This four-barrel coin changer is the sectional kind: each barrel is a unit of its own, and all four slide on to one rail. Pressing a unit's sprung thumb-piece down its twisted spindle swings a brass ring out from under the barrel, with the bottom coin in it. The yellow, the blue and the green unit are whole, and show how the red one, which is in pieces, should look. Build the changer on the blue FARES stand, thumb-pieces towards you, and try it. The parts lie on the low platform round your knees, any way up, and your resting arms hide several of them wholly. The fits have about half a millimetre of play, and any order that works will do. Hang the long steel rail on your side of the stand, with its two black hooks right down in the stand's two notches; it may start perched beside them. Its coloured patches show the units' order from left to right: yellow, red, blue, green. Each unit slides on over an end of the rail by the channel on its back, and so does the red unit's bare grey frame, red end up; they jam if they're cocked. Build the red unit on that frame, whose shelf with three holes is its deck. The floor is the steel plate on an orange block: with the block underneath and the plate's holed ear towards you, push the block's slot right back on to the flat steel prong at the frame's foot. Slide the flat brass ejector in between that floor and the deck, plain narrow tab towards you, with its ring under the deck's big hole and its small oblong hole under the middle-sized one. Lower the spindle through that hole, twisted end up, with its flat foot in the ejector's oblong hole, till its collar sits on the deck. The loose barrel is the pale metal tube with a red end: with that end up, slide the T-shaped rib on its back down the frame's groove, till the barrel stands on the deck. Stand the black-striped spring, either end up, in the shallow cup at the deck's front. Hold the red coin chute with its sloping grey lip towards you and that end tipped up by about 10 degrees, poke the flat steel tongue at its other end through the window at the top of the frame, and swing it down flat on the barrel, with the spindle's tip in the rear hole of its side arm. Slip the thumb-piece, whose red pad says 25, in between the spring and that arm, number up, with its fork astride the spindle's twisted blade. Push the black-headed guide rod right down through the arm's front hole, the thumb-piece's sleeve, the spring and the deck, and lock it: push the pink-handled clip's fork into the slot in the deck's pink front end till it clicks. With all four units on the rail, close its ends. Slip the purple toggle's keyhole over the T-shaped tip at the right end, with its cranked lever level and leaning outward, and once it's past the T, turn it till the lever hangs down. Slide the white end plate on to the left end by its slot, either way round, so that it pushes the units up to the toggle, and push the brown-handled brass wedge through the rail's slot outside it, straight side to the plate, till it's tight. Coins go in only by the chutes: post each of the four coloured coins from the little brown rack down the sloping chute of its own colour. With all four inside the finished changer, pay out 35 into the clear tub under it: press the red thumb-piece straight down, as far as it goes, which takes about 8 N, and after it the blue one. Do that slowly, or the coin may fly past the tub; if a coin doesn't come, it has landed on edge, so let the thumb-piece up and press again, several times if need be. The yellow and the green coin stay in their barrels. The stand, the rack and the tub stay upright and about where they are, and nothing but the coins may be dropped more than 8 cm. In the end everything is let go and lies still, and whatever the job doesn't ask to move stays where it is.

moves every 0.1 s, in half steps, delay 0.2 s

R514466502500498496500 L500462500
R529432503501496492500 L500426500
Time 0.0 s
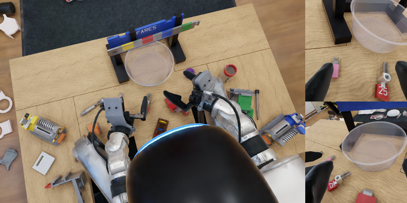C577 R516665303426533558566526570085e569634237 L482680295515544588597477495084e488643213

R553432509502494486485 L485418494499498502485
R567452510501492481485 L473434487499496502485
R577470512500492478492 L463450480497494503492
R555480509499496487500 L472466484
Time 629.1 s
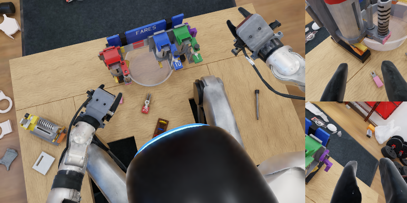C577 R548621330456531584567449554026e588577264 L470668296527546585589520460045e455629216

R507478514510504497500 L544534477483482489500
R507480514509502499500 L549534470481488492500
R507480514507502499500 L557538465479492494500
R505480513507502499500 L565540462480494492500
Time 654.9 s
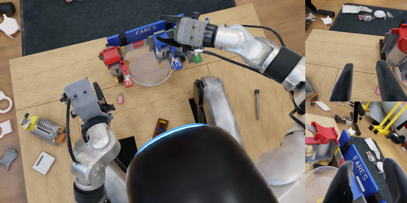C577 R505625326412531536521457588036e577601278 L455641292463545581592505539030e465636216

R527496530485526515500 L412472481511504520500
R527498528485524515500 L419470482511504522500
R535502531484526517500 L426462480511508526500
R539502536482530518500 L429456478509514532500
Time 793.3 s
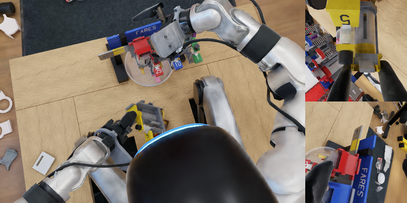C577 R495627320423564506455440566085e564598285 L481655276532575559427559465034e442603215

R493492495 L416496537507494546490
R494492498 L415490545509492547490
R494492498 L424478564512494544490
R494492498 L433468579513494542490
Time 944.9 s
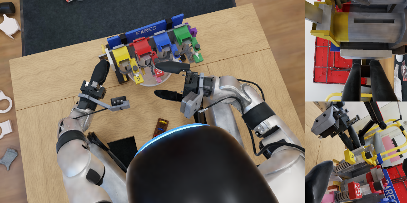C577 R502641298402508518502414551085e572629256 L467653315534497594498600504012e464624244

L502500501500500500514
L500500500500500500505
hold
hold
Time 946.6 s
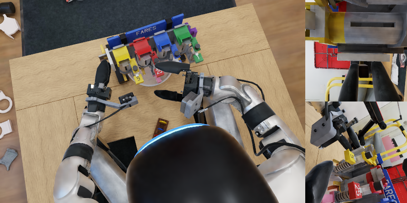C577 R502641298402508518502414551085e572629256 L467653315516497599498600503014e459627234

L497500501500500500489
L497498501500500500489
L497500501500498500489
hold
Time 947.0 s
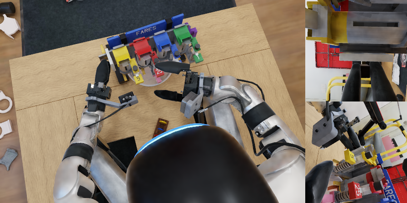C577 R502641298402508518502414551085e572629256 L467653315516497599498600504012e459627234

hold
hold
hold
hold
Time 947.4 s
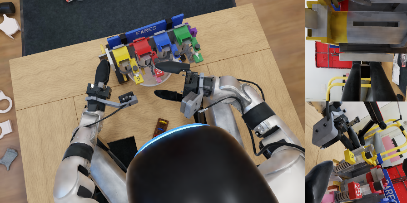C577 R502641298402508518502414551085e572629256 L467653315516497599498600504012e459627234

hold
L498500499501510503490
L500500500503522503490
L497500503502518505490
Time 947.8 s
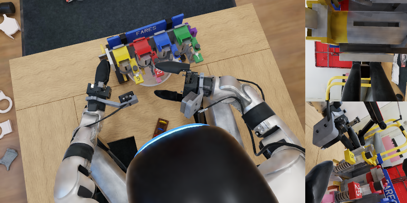C577 R502641298402508518502414551085e572629256 L467653315517496599499600504012e459627234

L496500505499508502490
L497500507
L496500509
L495498511
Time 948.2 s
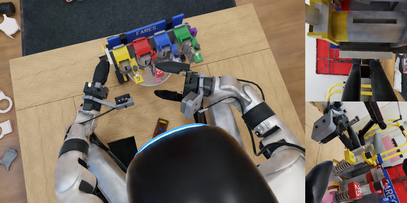C577 R502641298402508518502414551085e572629256 L466653315525495597498600505012e460626237

L496498516
L500500500500500500490
L500500500
L504498502
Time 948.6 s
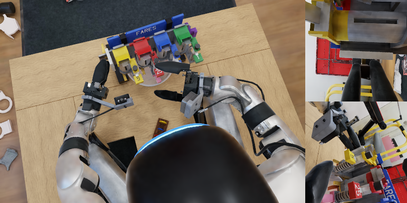C577 R502641298402508518502414551085e572629256 L466653316525494597500600506012e461626238

hold
hold
L502502501498502499514
L502502501498502499510
L500500500500500500507
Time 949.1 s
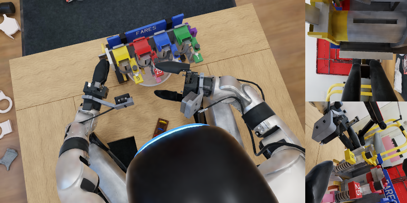C577 R502641298402508518502414551085e572629256 L466653316525495597499600506013e461626238

L499496502
L499494502
hold
hold
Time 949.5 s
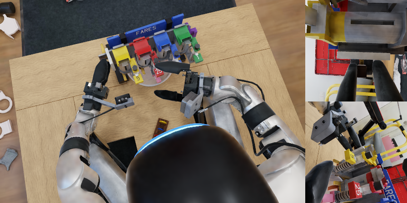C577 R502641298402508518502414551085e572629256 L467654316525496597499600505020e461626238

hold
hold
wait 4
L501496498
L500494496
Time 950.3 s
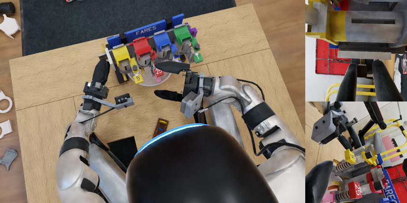C577 R502641298402508518502414551085e572629256 L466653316525495597499600506020e460626238

L497498490
L497502486
L494502478
L493502475
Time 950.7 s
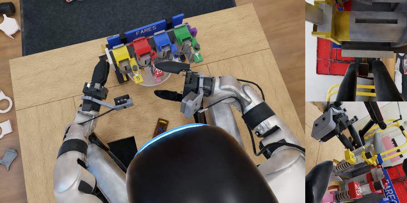C577 R502641298402508518502414551085e572629256 L466653314525495597498600506020e459626236

L496500483
L499500487
L495500485
L494502482
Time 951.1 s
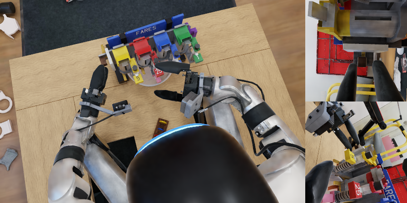C577 R502641298402508518502414551085e572629256 L465653311525495597499600506020e456626232

L496500483
L496500483
L493500484
L496500490
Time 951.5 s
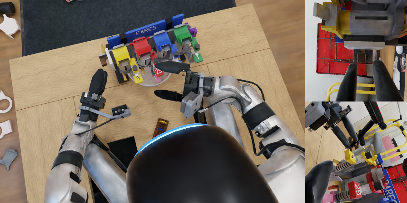C577 R502641298402508518502414551085e572629256 L465653307525495597498600505020e455626230

L496500494
hold
L496500498
L496500498
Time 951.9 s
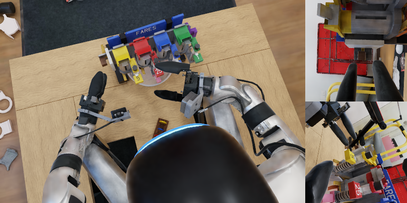C577 R502641298402508518502414551085e572629256 L465653306526495597499600506020e454625228

L496502498
L496502498
L494502498
L496502498
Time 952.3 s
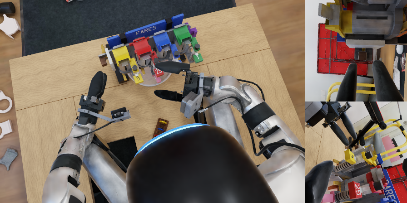C577 R502641298402508518502414551085e572629256 L464653306525495597499600506020e454625228

L496502498
L496502498
L496502498
L496502498
L496502498
L496502498
L496502498
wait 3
L481492503500488489500
L462480508501476481500
L449470509502468475500
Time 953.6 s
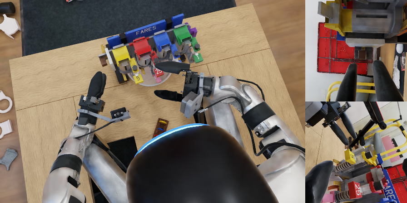C577 R502641298402508518502414551085e572629256 L462653306521494598502600505020e454626227

L446466510502466473500
L444470505503466471500
L442470500502466468500
L440472495500468468500
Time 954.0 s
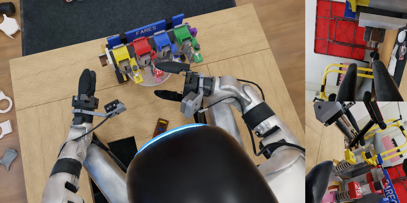C577 R502641298402508518502414551085e572629256 L454649307502492600515599507020e453626224

L438472492500468468500
L440476488500470468500
L441478485501472466500
L444478479499474465500
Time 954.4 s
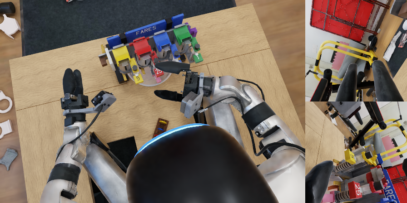C577 R502641298402508518502414551085e572629256 L443646305481495598531594511020e452625220

L447476476500476463500
L450476473501478461500
L454476470501480460500
L459476468501484460500
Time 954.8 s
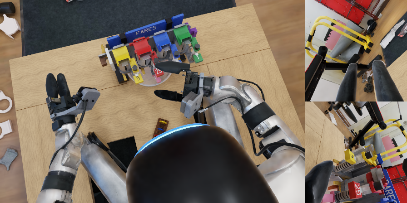C577 R502641298402508518502414551085e572629256 L432643300464504593551584516020e450623215

L464474466502486458500
L474468463503490456500
L479464461505492457500
L495456459505500457500
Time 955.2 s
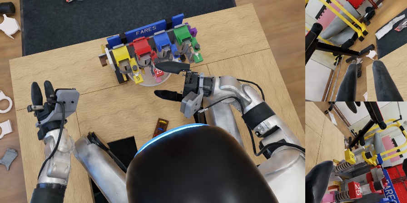C577 R502641298402508518502414551085e572629256 L426641294458514590567571520020e448618209

L504450458507504457500
L526438459508512458500
L542430461510518459500
L534440481511516474500
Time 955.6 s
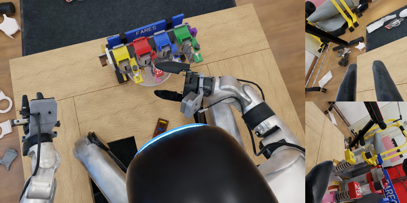C577 R502641298402508518502414551085e572629256 L426636284463527589584551519020e446609201

L517448505513508488500
L501464513512502498500
L498486504
L497492501
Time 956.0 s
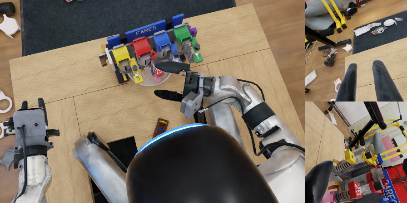C577 R502641298402508518502414551085e572629256 L430630281472527592590540516020e445601196

L497494501
L497494501
L497494501
L497496501
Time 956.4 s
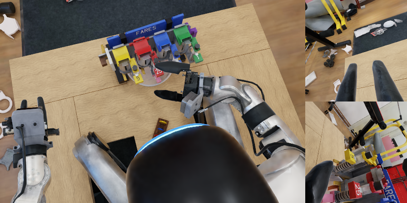C577 R502641298402508518502414551085e572630256 L430629282472527592590540516020e445601196

L497494501
L497496501
L497496501
L497496501
L497496501
L496496500
L496496498
L496496498
L496496500
L497496501
L497496501
hold
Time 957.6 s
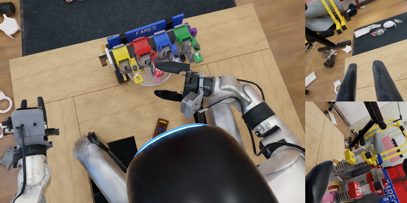C577 R502641298402508518502414551085e572630256 L430629282473526592590540516020e445601196

hold
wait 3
R483516478492490493462
R468532457485480485462
R469526459486482488475
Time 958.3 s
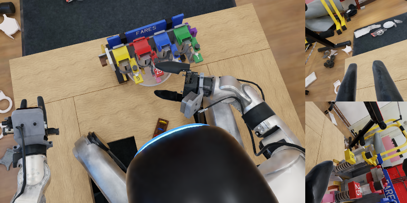C577 R501642296402512514498415553063e571630256 L430629282473526592590540516020e445601196

R471528454485480485493
R471534445482478480500
R476526458486482486500
R472528456488480482500
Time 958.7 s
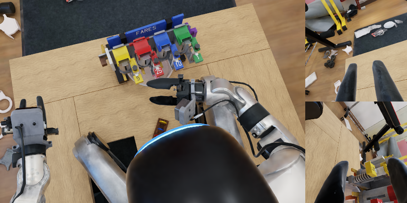C577 R496648288403523501482421559047e570630257 L430629282472526592590540516020e445601196

R469536449486476477500
R468546441484474470500
R470548440486474466500
R477548445489474463500
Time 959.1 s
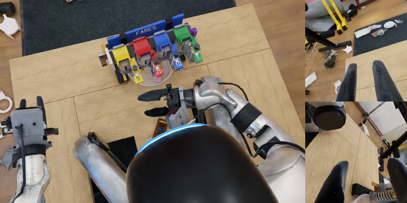C577 R491655279408536485463430561047e567631258 L430629282472526592590540516020e445601196

R483548447491474464500
R492548451494474463500
R497550454497476460500
R508550460500478459500
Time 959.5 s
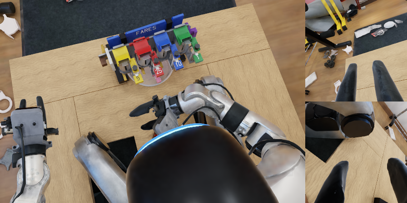C577 R488662271421554469440444557047e562631261 L430629282472526592590540516020e445601196

R511548463500478457500
R517544468502478458500
R524544473504480458500
R534544479507482457500
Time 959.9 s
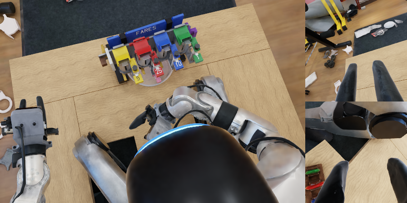C577 R490670265442571460421461547047e559630263 L430629282472526592590540516020e445601196

R537540485507482457500
R536534491508484460500
R534528497508486464500
R530522499508490469500
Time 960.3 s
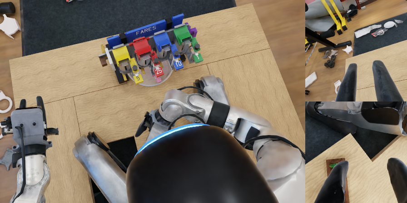C577 R497676262465584458409481537047e556630265 L430629282472526592590540516020e445601196

R525516502508492475500
R520512504508494481500
R516508504506494485500
R515506506505496487500e496486520
